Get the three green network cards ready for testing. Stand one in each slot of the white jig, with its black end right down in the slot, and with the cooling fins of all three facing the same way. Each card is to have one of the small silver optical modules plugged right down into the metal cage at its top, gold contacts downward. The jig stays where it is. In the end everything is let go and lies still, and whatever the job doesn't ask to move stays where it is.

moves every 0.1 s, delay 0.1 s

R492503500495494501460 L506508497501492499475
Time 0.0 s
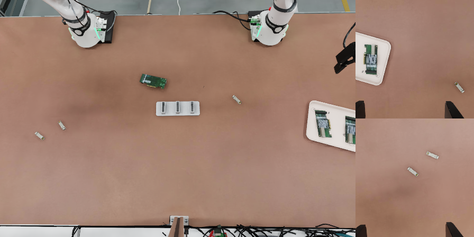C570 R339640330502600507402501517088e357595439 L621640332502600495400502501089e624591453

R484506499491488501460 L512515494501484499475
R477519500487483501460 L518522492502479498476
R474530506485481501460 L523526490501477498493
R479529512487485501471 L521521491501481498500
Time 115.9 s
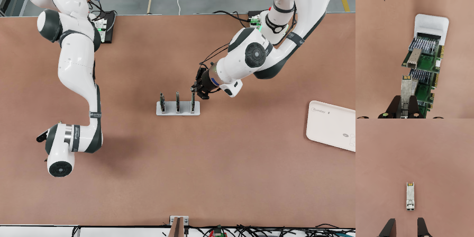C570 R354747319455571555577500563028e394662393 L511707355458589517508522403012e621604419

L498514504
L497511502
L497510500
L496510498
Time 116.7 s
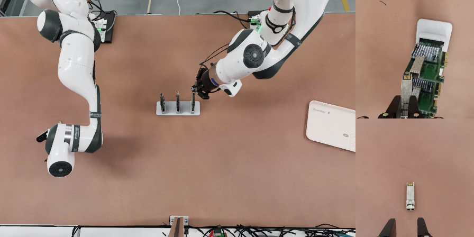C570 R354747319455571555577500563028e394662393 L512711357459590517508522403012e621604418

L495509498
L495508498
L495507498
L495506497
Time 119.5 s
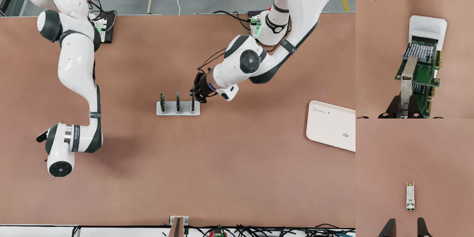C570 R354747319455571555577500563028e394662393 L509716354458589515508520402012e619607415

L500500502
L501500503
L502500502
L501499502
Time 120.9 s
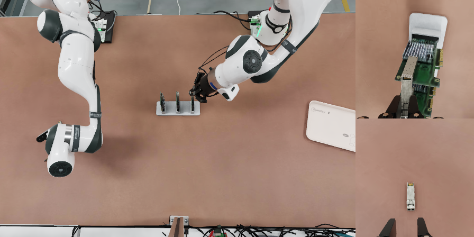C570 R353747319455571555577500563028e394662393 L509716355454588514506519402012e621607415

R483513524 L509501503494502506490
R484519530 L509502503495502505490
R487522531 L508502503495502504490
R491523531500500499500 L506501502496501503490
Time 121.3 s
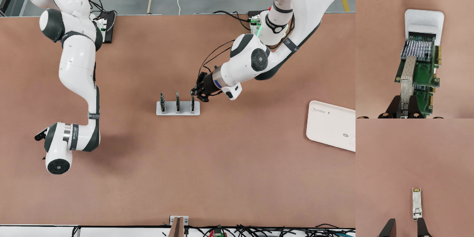C570 R347752322454570555577501564028e396662394 L511716355448585511503514401012e624606416

R496516526 L504500502497501502490
R500513521 L504501502497501503490
R503511517499500497500 L504503502496501505490
R504510514498500497500 L505505502495501506490
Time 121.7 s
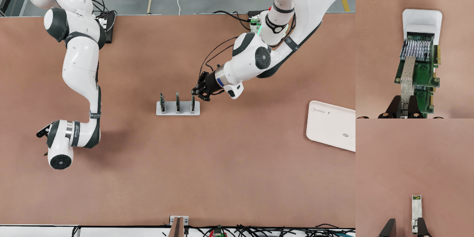C570 R343757327453569555577501564028e399662396 L511717356446584509501511401012e626606416

R505509513498501497500 L504506503495501507490
R507507512498501497500 L504507503495501507490
R508506511499501497500 L504509503496501507490
R508505510499501497500 L503510503497501507490
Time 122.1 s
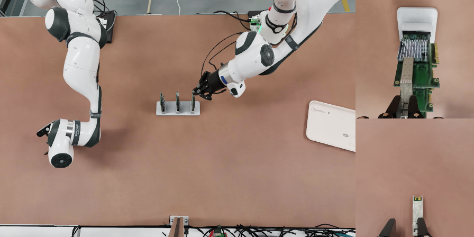C570 R342759328452568555576502565028e400662396 L513718356441580503500505400012e630607415

R508505510499501497500 L503511503497501506490
R508505510499501497500 L501511503497501506490
R508505510499501497500 L500510503498501506490
R508505510499501497500 L499506502499501504490
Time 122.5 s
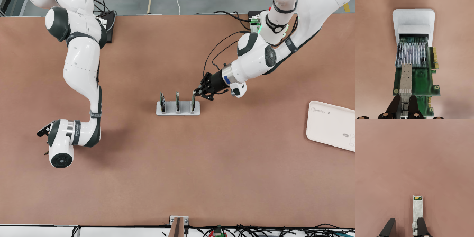C570 R342759328452568555576502565028e401662396 L514721357437578501500501400012e634609413

R506505511499502497500 L498504501499501504490
R504505510499503497500 L498503501499501504490
R500504509500503498500 L498501501499501503490
R497503507 L498500501
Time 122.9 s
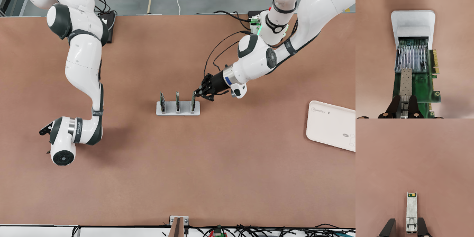C570 R345760329453570553576501565028e403660398 L514723357434576500500499400012e636612410

R496499503 L498499501
R498497500 L498499501
R499496498 L498499501
R499497498 L498499501
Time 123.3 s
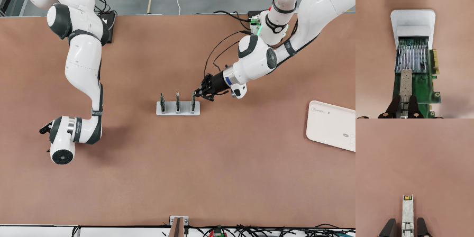C570 R344761331454570554577500564028e403660398 L514723357434575499500499400012e637613410

R499497498 L498499501
R499498499
hold
hold
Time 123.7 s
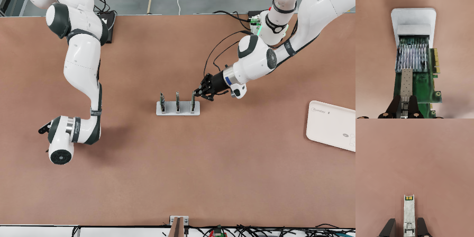C570 R344760330455571554577500564028e402659398 L514723357433574500499499400012e637613409

hold
hold
hold
hold
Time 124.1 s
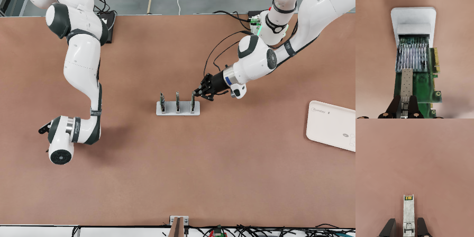C570 R344760331455571554577500564028e402659398 L514723357433574500499499400012e637613409

hold
R499499499500499501472 L501500500500499500515
R499499499500500501472 L501500500500499500515
R499499499500500501472 L501500500500499500515
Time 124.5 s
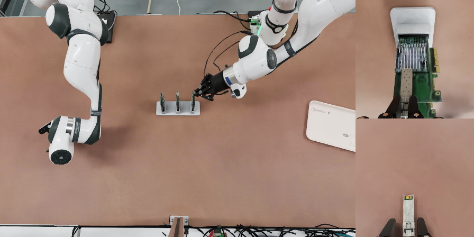C570 R344760330455571554577500564020e402659398 L514723357433574500499498400017e637613409

R499499500500500501487 L500500500500500500506
R499499500501500501487
R499499500500500501487
hold
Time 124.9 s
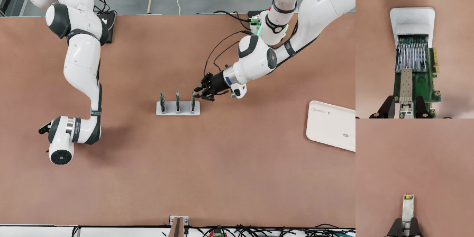C570 R344760330455571554577500564013e402659398 L514723357433574499499498400028e638613409

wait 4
R499498500
R499495500 L500500500
R500487500 L503497500
R500479500 L506494500
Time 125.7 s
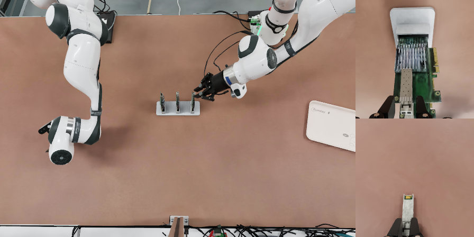C570 R344760330454570555577501564013e402659398 L514723357433574499499498400028e638613409

R510469502499499498490 L510489500
R520461504497498495490 L514487501
R529457508496496494490 L517486502
R543454515494494491490 L520477503502500499500
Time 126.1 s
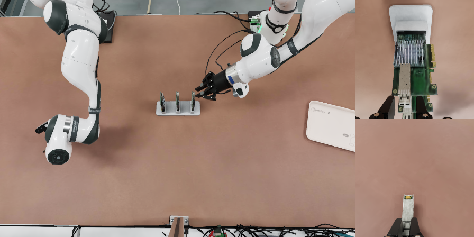C570 R346753328455572552577502564013e403655399 L515720356432573499500498400028e641612411

R553455521493492488490 L522469503
R554462523493492487490 L522465503502500498500
R550470523493492487490 L522467503501500498500
R545477522493492487490 L521471504501499497500
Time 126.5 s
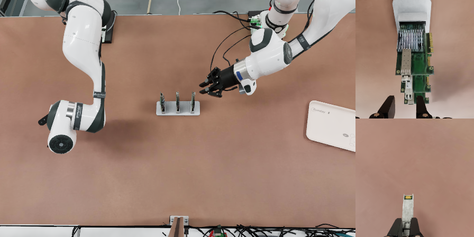C570 R361739330458579545573500568013e409642409 L519709356429570500499499400027e648610416

R528487517495494489490 L516484505501499496500
R527488515495494489490 L514485505501498494500
R530487513494494488490 L514484504501498493500
R537484512493493487490 L515479503500498492500
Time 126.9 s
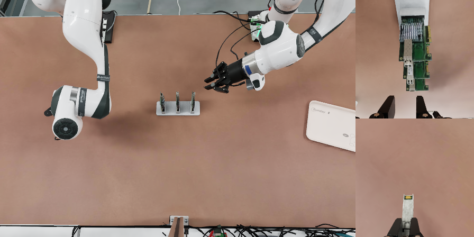C570 R372733334462584539570498572013e412631418 L524700357428569500498498400027e653607423

R531488512494494489490 L513486502500498492500
R535487513494494487490 L510497501500498492500
R538488513494494486490e492467530 L506506501501498493500
R543486513494493485490 L503509501502498495500
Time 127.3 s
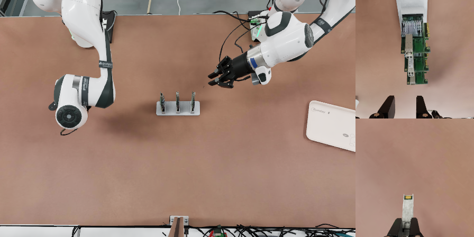C570 R382728335466588533565497576013e412625424 L526693357430571499498497400027e654604429

R534489511495495487490 L502508501502498496500
R536488512495495486490 L501507500502498496500
R537488512495494486490 L501506499501499496500
R543486513494493485490 L501504498500499497500
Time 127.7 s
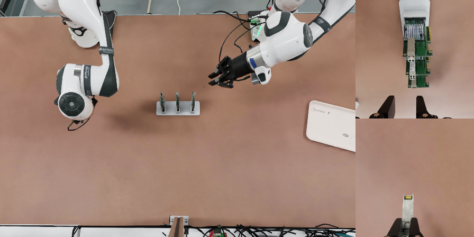C570 R392724337472592529561494579013e410618430 L527694358431573500499499400027e652603430

R535490512495495487490 L500502497
R538489512495495486490 L499499497
R540489512495494485490 L498497498
R545488512495494484490 L498496498
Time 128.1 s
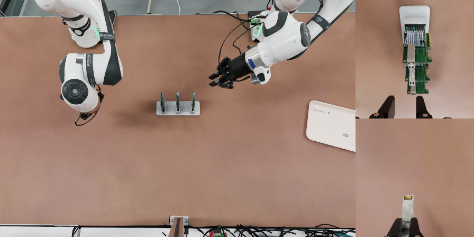C570 R402720340478595524556493583013e408613436 L528696358434575499500498400027e649601432

R536491511496495486490 L498496499
R537490512496494485490 L498497500
R540490511496494484490 L498498501
R546488512496493483490 L498499502
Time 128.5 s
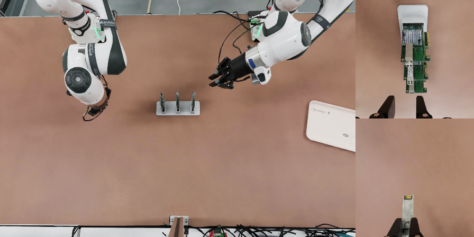C570 R413716341485597519551491586013e405609440 L527695357434575499500498400027e649601432

R536490511497494486490 L498499502
R538490512497494486490 L498499502
R541490512497494484490 L499499501
R547489512497493483490e478484511
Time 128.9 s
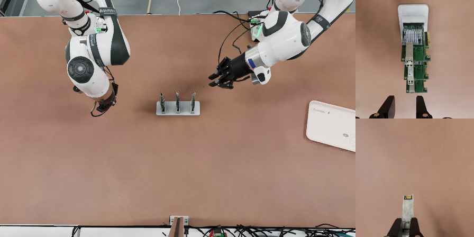C570 R424713344493598516545488588013e402605443 L527695357434575499500498400027e649601432

R537492511497494485490
R540491512498493485490
R543491513498493484490
R550489513498492482490
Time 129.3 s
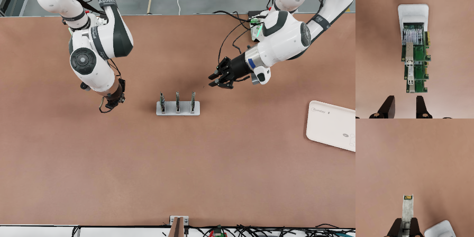C570 R434710345502599514539487591013e399603445 L527695357433575499500498400027e649601432

R539493511498494485490
R540493511498493486490
R543492512498493485490
R550491512498492483490
